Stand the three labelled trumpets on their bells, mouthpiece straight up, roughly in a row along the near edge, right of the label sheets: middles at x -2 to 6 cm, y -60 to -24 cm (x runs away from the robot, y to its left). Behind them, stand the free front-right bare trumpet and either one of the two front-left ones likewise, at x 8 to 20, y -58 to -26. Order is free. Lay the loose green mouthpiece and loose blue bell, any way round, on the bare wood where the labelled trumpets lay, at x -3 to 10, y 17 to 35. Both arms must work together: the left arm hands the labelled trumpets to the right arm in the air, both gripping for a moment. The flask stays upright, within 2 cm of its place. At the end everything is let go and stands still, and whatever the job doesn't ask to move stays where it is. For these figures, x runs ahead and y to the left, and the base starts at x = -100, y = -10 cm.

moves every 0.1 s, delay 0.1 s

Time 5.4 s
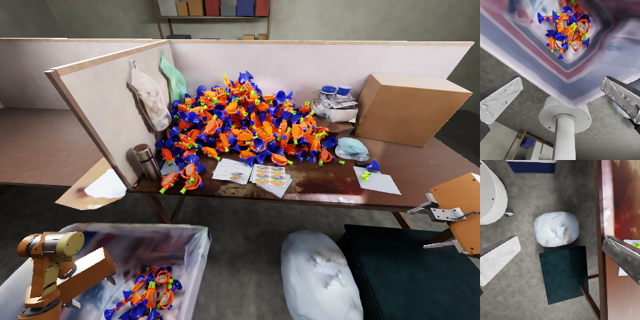C541 R620607304476595519520485597084e704544238 L386667277499599488574509566084e403648223

hold
hold
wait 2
R502498506e499497503
R508493523503502497500e497490511
R513485544506504494500e493480523
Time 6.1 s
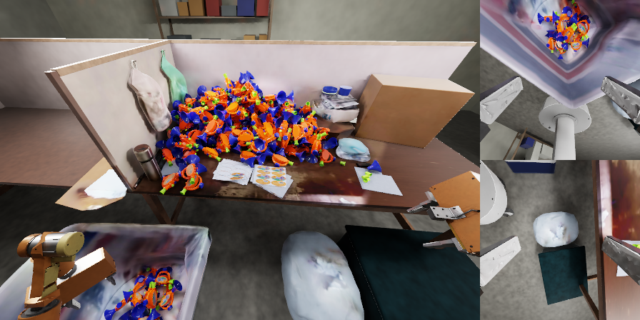C542 R622608307479595522523483596084e701542241 L385669281499599488576509565084e401650226

R515478565508505493500e488473536
R511474580509505492500e481471547
R501472593510505492500e472472559
R486474600511504494500e463479569
R470481602510503496500e454491573
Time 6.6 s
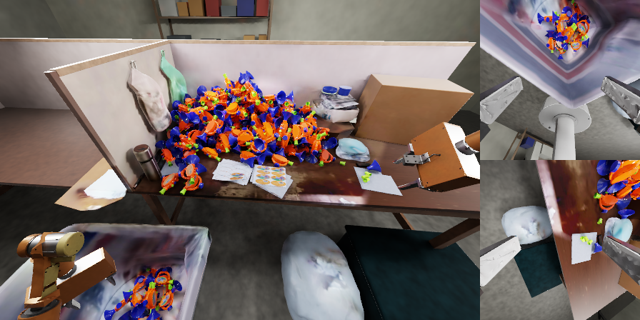C542 R625593352494591541528462588084e689533265 L385669281499599488576509565084e401650226

R455493597508503499500e446505575
R440507590506502502500e439520573
R433528578503503504500e434535567
R430547562499504506500e433547557
R433561545496505508500e435555544
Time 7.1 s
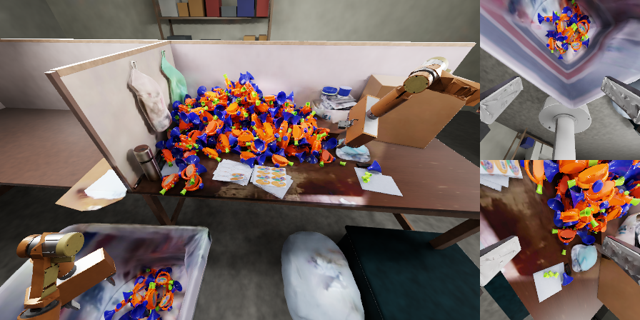C541 R596599398493586550536455582084e660542299 L385669281499599488576509565084e401650226

R440570528493505508500e440556531
R451574515492506507500e447555520
R460568504492505506500e457548511
R471554497493504504500e468536505
R484534496495503502500e482521502
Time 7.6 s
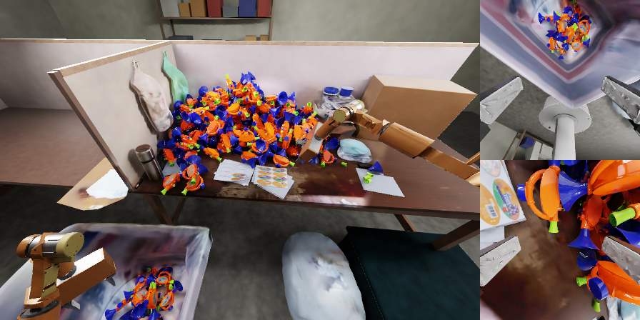C541 R572633407487591540549471582084e636565311 L385669281499599488576509565084e401650226

R494513498e493508500
R499502500
hold
hold
hold
R500505504501500500460
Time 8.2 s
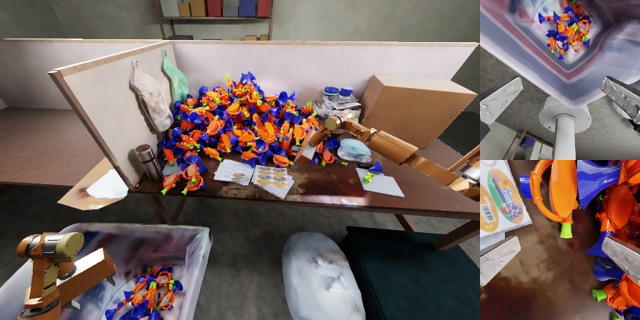C541 R571637406487592538550473582084e632570312 L385669281499599488576509565084e401650226

R501510508501500500460
R501511508500500500475
R500510508500500500490
R500508507
R499510506
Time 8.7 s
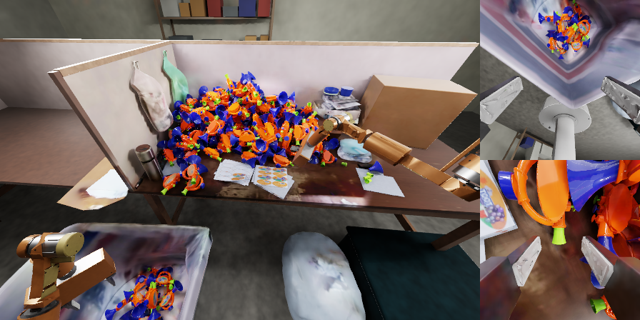C541 R571641411487591539551472582040e628571312 L385669281499599488576509565084e401650226

R499512506
R498513505
R498510504
R498509504
R498511505
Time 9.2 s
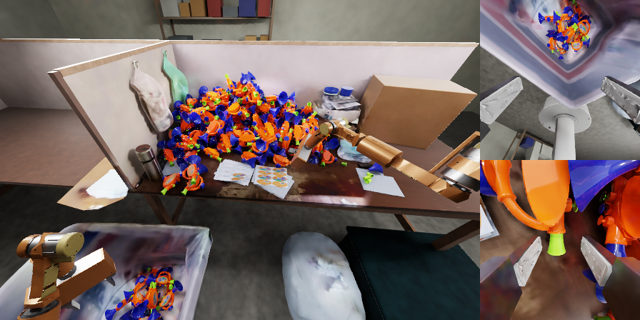C541 R571646414487591539551472582039e624573313 L385669281499599488576509565084e401650226

R499507502500500500461
R500501500500500500461
R500500500500500500481
R500500500500500500486
R500500500500500500486
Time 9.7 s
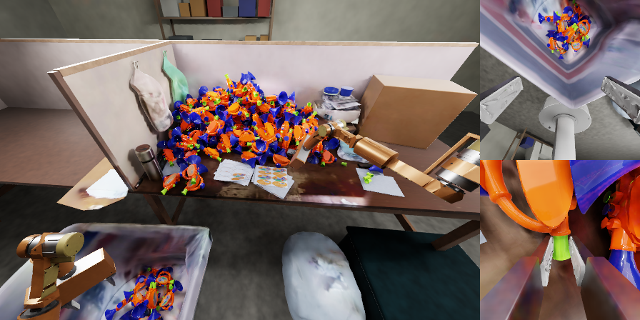C541 R570648415487591540551472581015e622573313 L385669281499599488576509565084e401650226

R500500500500500500486
R505495500498499497490
R511490499496497493490
R513486497495496491490
R512485496495497490490
R505485493495498491490
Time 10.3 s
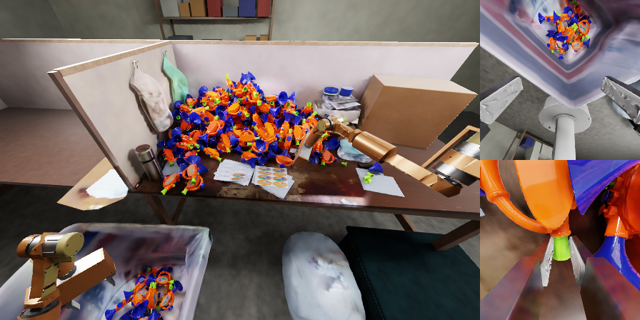C541 R576644413497595532543473586015e619569315 L385669281499599488576509565084e401650226

R498486489496497492490
R495490488498498494490
R495493488499500497490
R495494488499500498490
R496495489499500498490
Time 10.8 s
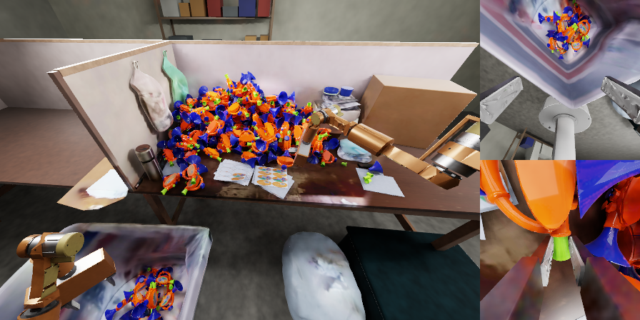C541 R574640406505596527539473588015e616565316 L385669281499599488576509565084e401650226

R496495489
R495495489499501499490
R495495488
R495495488
R494495489500501499490
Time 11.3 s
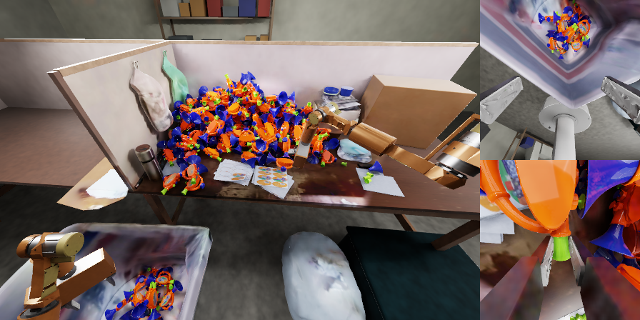C541 R571637400507596526539473588015e619564316 L385669281499599488576509565084e401650226

R498497493
R499490487499500499490
R497482479499501498490
R511472480500495496490
R525467484499489494490
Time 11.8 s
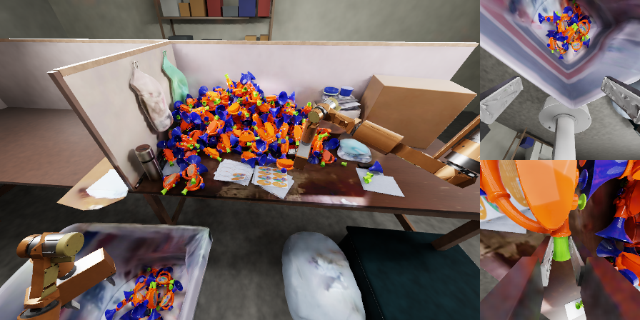C541 R571629392510596525536473589015e625561315 L385669280499599488576509565084e401650226

R537464489499487493490
R540464491499485493490
R539464492499485493490
R540465493499485492490
R538466493500486493490
